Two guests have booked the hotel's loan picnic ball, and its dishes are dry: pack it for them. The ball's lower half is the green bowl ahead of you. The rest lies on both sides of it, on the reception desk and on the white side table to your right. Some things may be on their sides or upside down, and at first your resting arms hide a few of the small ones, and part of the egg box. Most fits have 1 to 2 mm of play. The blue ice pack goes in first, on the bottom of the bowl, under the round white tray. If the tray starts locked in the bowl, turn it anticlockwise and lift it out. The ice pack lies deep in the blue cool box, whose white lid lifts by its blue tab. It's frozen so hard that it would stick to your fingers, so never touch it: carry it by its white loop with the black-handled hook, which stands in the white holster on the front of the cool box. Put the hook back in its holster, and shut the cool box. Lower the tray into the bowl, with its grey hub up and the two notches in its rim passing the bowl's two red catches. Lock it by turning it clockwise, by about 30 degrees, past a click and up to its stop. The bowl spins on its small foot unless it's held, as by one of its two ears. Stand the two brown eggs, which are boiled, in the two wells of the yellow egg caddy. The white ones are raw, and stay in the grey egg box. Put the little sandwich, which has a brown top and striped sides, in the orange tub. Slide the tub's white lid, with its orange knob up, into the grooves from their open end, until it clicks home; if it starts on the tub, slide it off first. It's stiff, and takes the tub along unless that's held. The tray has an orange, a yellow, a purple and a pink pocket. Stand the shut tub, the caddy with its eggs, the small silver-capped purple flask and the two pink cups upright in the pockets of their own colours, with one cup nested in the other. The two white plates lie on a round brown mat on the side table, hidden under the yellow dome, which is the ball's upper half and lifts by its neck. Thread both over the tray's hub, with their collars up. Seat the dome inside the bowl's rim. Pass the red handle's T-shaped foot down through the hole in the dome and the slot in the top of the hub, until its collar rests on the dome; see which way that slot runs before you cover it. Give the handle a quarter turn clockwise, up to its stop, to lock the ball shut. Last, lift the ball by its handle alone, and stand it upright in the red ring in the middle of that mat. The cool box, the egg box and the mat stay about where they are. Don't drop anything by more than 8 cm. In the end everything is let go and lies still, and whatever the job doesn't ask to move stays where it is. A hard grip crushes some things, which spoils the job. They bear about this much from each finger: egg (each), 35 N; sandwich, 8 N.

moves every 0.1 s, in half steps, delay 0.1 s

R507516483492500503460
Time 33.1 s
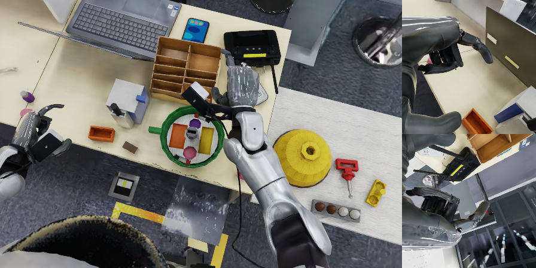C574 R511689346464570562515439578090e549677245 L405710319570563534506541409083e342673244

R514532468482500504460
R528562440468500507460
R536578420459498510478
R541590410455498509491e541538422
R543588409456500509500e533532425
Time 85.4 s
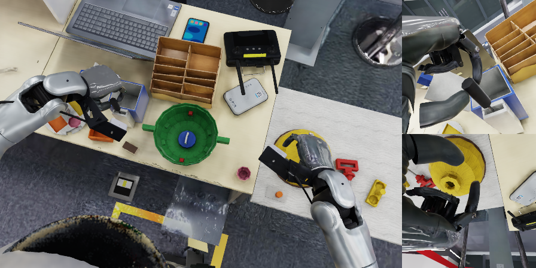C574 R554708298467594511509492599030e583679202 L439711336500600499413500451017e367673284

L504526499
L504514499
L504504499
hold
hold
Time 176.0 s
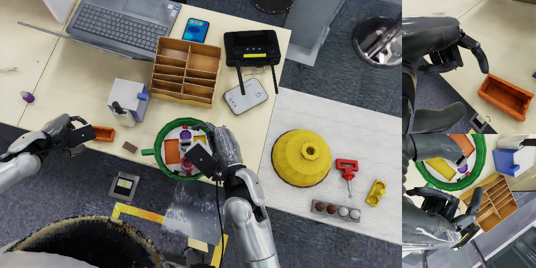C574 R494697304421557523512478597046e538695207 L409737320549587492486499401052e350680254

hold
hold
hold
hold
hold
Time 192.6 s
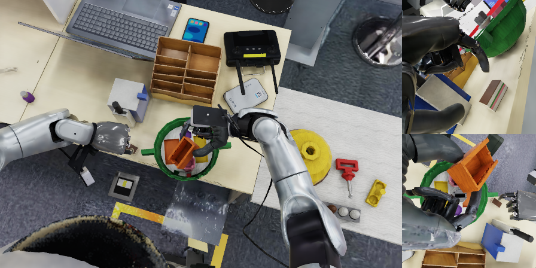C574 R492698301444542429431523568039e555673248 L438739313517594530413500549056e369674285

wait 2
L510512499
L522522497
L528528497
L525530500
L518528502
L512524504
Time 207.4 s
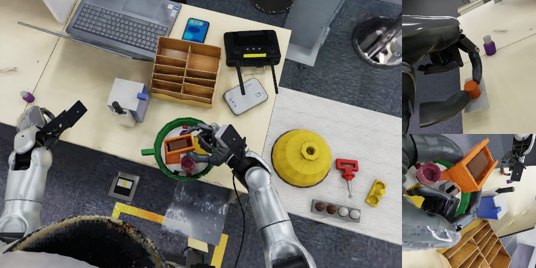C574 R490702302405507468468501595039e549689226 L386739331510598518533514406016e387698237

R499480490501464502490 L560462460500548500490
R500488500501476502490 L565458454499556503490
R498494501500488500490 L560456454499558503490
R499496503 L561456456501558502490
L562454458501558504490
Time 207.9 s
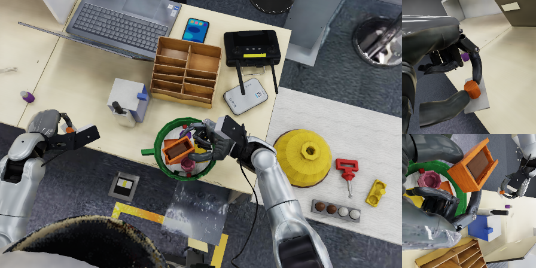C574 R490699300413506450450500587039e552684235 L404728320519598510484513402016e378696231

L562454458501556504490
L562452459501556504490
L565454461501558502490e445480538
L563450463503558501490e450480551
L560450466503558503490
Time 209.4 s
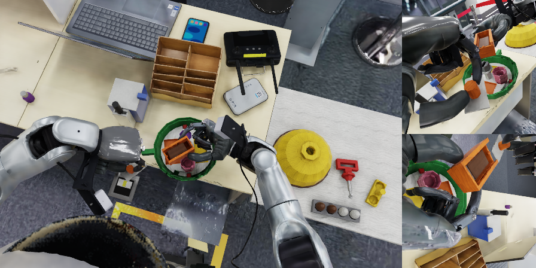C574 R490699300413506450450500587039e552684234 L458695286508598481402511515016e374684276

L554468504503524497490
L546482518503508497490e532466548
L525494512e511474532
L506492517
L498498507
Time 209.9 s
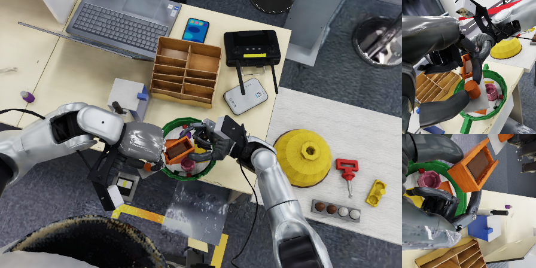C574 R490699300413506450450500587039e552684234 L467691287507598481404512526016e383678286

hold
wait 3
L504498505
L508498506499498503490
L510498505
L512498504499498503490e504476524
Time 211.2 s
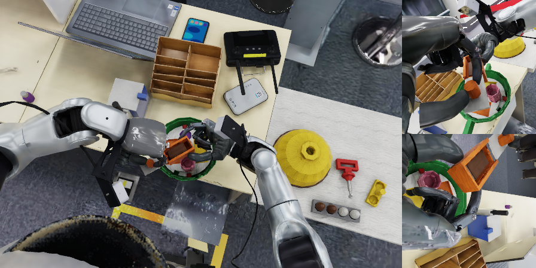C574 R490699300413506450450500587038e552684234 L468691289505598481403510524016e384675290

L505500502
L510500505
L515500506
L516498505e508482516
L515498506e507480519
L512496511
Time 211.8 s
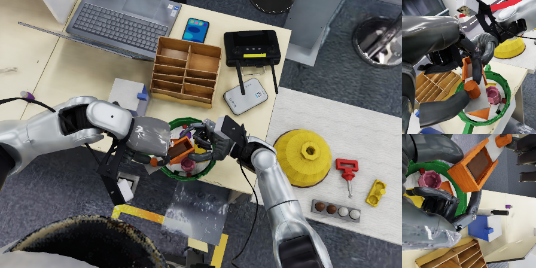C574 R490700300413506450450500587038e552684234 L471691290505598480403510524016e385673291

L508500506
L505498502
hold
hold
L515500507
L528500514
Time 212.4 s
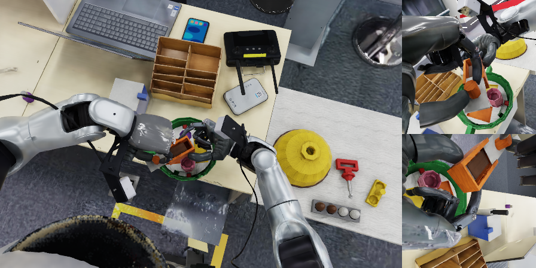C574 R490699301413506451450500587038e552684234 L472691291505598480403510524016e387672293

L536500519
L539500522
L537500521501500497490e529474522
L534500518e524472521
L524496519
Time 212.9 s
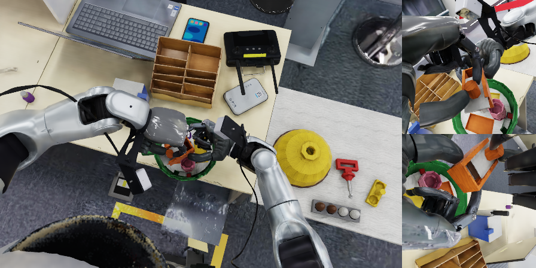C574 R490700300414506450450500587038e552684234 L481692296506598480404510524016e394669296

L522496514
L518498511
L518500509
L511500507
R497500497 L508498504e505490507
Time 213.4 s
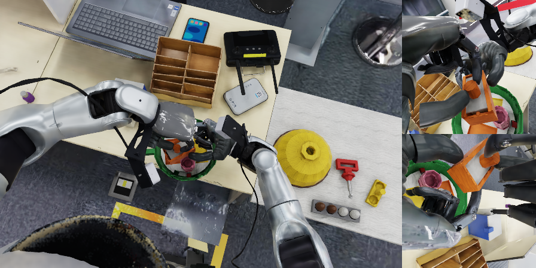C574 R491700301413506451451500587038e552684234 L484692299505598480404510525016e398666298

R495498498 L505498502e502490506
R493498498 L503496503
R492498496 L503498503
R492498496 L503498503
R492498496 L503498503
R492498496 L505498502
R492498496 L505498502
R492498496 L503498503
R492498496 L503498503
R492498496 L505498502
R492498496 L505498502
R495498498500498500522 L503498503
R495498498500498500522 L503498503
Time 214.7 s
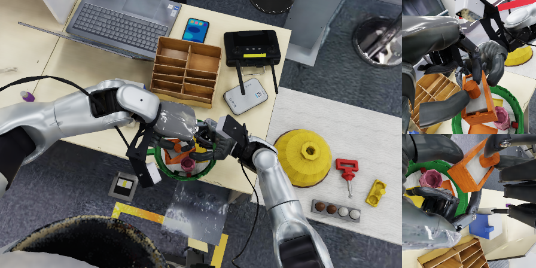C574 R491700301413506451451500587038e552684235 L485692299505598480404510525016e398665298

R497498499500498500518 L504498501
R503500503500500500505
R524500515
R543498525
R553498532
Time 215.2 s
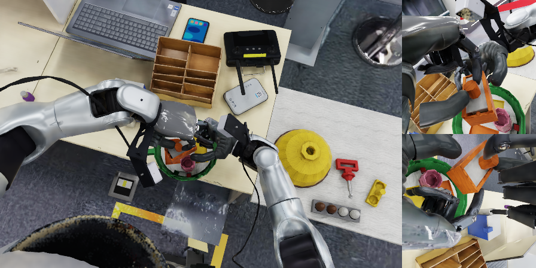C574 R493699302414505450450500586052e552683236 L485692299506598481403510524016e398665298

R556498534
R535498522
R514498510
hold
hold
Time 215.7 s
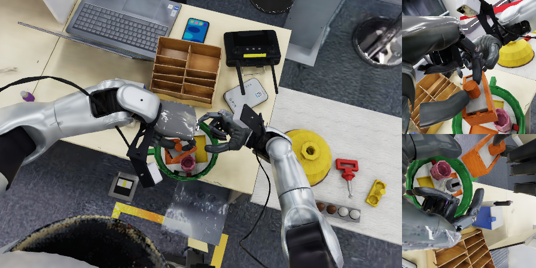C574 R501699307414506450450500587052e556679240 L485692299506598481404510524016e397666298

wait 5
R520506495500504494473 L484502508500490500490
R538510489501508489473 L469504513500478500490
R572520477500516481487 L438514523501458502490
R598526470497520473500 L421520527501444502490
R613532465498522471500 L422534525501440502490
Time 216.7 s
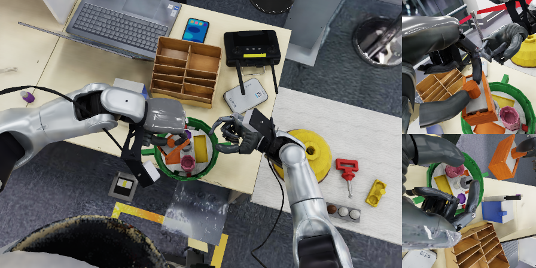C574 R513701304411518458459506591027e564680231 L477691304512598485401512497016e389671293

R615532465498524469500 L436542518498440501490
R614532463498524469500 L467552507496440501490
R614530463498522469500 L492562501496442501490
R612532463498522469500 L524568490497444499490
R612530463498522469500 L545572484497442499490
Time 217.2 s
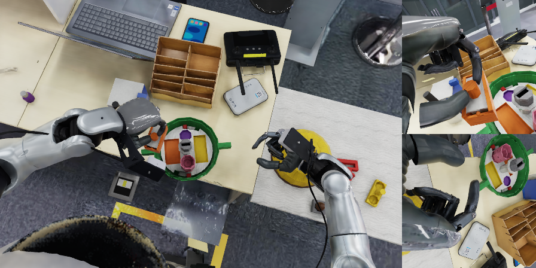C574 R542708296412542477482515597027e580679214 L470703309518598496418513445016e382684279

R612530461497522467500 L546582480497454497490e569564411
R612530463497522467500 L541586477497468497490e561552413
R610530464498522469500 L523578480493484498490
R610530464498522469500 L510562486495496498490
R608530463498522469500 L501534496e511512471
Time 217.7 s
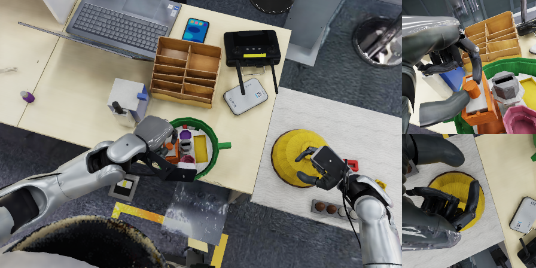C574 R567714289422563492504518598027e589674201 L477720307520598500435513425016e393694264

R608530463498522469500 L499514496e516512467
R608532463498522469500 L505504490
R608532463498522469500 L504504492
R608532463498522471500
R607532465497522472500 Le517508475
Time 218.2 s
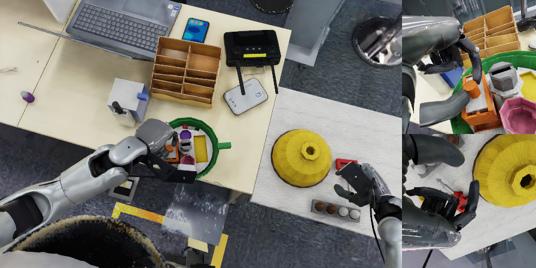C574 R595722281443582506529514595027e594669193 L477723306520598500435513425016e395696260

R607532465496522470500 Le521510469
R607530467498522469500 L507502489
R605530466498522471500
R601528469499522473500 L498498505
R577520478501516478500 L497500503e517506475
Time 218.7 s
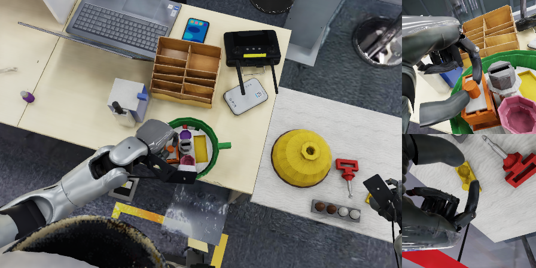C574 R626730271472595513552504585027e595667192 L477723306520598500435513425016e397697256

R550514487501512485500 Le520506472
R521508495500506494500 L505502490
R504504501
L498500505
L498500505
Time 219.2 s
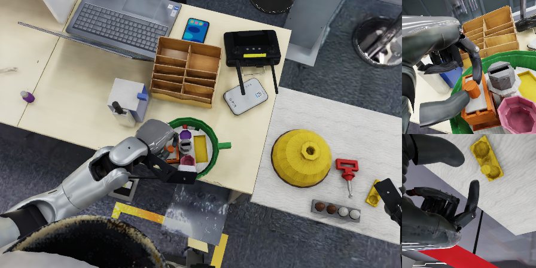C574 R633732270479597515557500582027e594668193 L477723306520598500435513425016e398697254

hold
hold
hold
hold
hold
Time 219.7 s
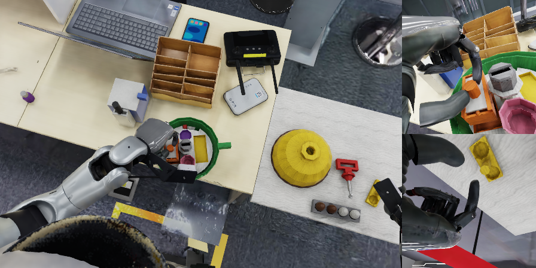C574 R632732270478597515556500583027e594668194 L477723306520598500435513425016e399698253

hold
L502508499498498501490
L504514499496498499490
L504516499
L502516499
L500516500
L500514500e507502489
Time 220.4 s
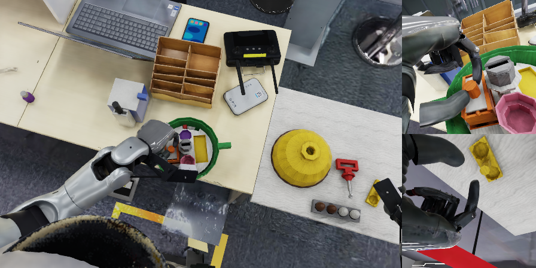C574 R632732270478597515556500583027e594668194 L477726306520598498436512424016e400698253

L501508497e507502491
L502504495
hold
hold
hold
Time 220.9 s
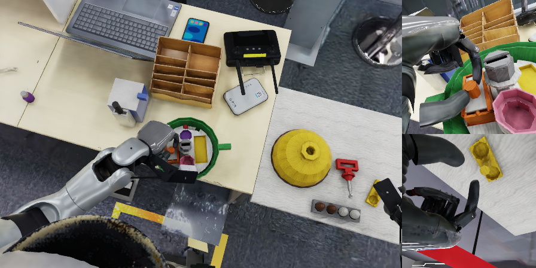C574 R632732270478597515556500583027e594668194 L477728306520598498436512424016e400698251

R498500501500496500500 L502498499500500500514
R494502502 L500498500500500500514
L500496500500500500511
L500494500
L500474500
L500454500
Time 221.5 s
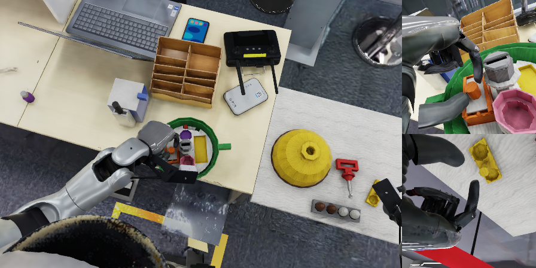C574 R632732270478597514555500584027e594668194 L477726305520598497435511425022e400698252

L499446504
L498446505
L484462508503496501511
L473478507503494503511
L442500509503490508507e475506477
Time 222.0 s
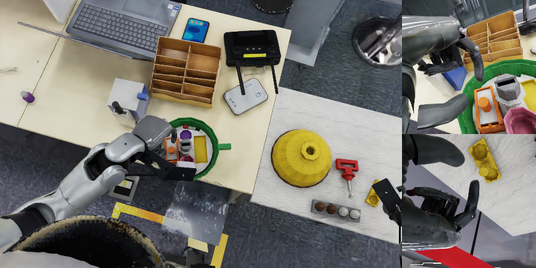C574 R632732270478597514555500584027e594668194 L475716306519598499437512423030e399698251

L417510512503486509500e459506468
L395520509504482511500
L381522511505480513500
L373524512505480515500
L375524511505480515500
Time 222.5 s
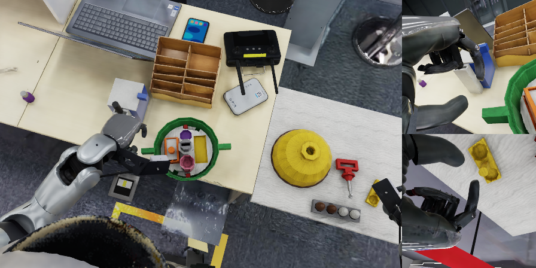C574 R632732270478597514555500584027e594668194 L453718310511599505447510416031e388698245

L373524512504480518500
L375522511503480516500
L375520518505480515500e447484468
L376522522505480515500e455484473
L386522531503480516500
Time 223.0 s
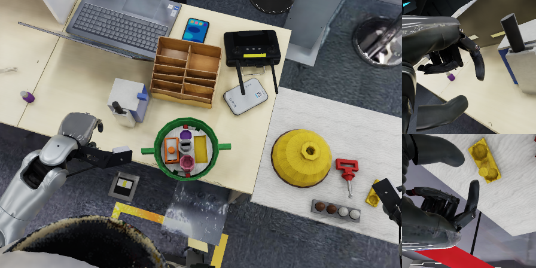C574 R632732270478597514555500584027e594668194 L419723316497599511465509407031e373695238

L388522543503480516500
L392518556505480513500
L395518564505480515500
L398514571505482515500
L396510574505482513500
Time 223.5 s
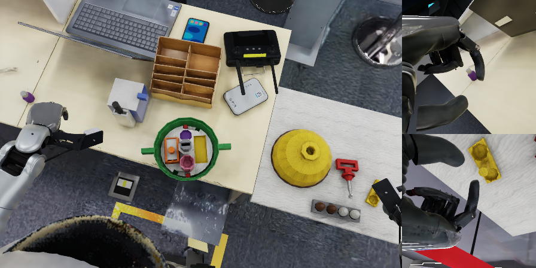C574 R632732270478597514555500584027e594668194 L394729327484598512479509403031e366692241

L395508575507480514500
L396508574507480514500
L398508573506480513500
L399506575506480513500
L421502559506484511500
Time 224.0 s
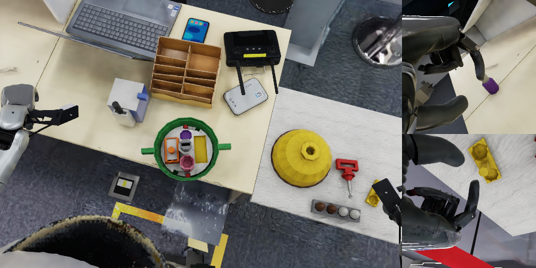C574 R632732270478597514555500584027e594668194 L369733344470595512495511401031e364690252

L444498545506488506500e490480546
L472496524503494503500e488484525
L481490513
L496494506
hold
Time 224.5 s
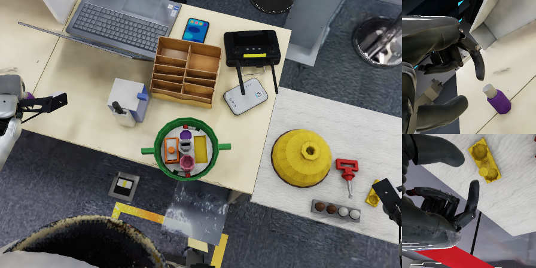C574 R632732270478597514555500584027e594669195 L360734351466593512501513401031e363687260

L498498501
L498498501
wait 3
R505512513
R509524526
R507530532
R503530528503500501500
R496528520
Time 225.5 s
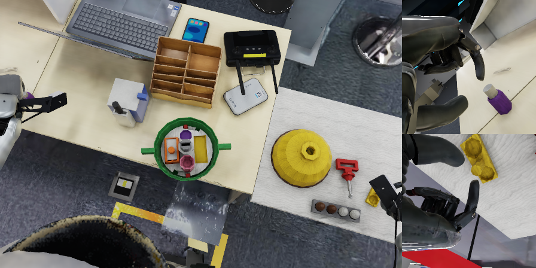C574 R633738273478597514554500584027e592671202 L359734351466593512501513401031e363687260

R494526515
R496516508
R498504505
hold
hold
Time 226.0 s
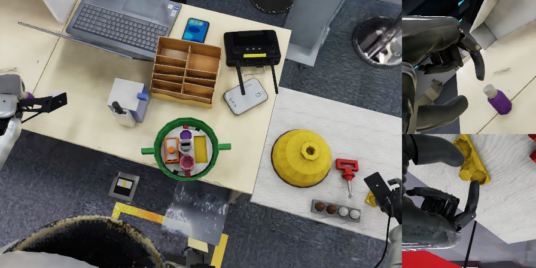C574 R632742276478596515554500584027e590672210 L359734351466593512501513401031e363687260

hold
hold
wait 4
R500500500500500500473
R500500500500500500473
R500500500500500500489
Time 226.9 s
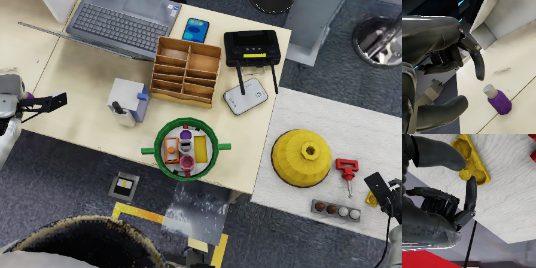C574 R632742276478596514554500584014e590672209 L359733351466593512501513401031e363687260

R500500500500500500489
R500500500500500500489
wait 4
R500490500
R499482498500502500490
R501484491499516498490
R500492483497528499490
R496500476500540500490
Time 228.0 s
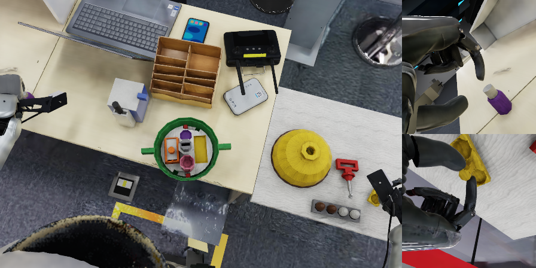C574 R633738275480597517564500577014e590673202 L359733351466593512501513401031e363687260

R497502472500550500490
R492506471499550503490
R491506474501550502490
R492504477501552502490
R490504478501552502490
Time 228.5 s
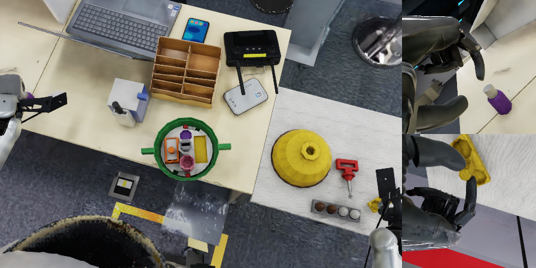C574 R633738268490597524592500538014e582679195 L359733351466593512501513401031e363687260

R492506484503546501490
R487512486503542503490
R475532490503530509490e380562563
R470538504506516511490e434526548
R486520507503506503490
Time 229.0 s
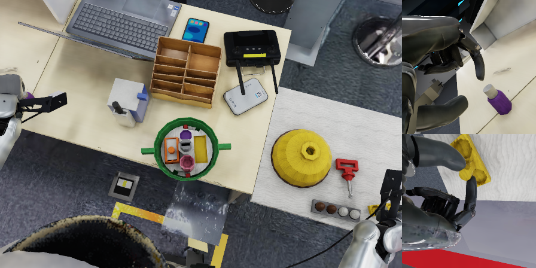C574 R633741264498597525600500510014e564690201 L359733351466593512501513401032e363687260

R494504506
R498500505
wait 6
R500500500500498500520 L498498501500500500496
R500498500500498500520
R499496498498500501513
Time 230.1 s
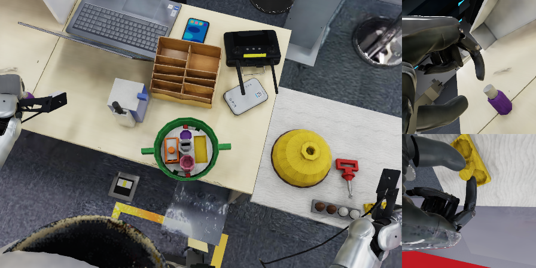C574 R632741265498596526600499509020e562691204 L359733351465593512501513401032e363687260

R501496497e478506516
R502480493e470508512
R494464496
R499456490
R499458485
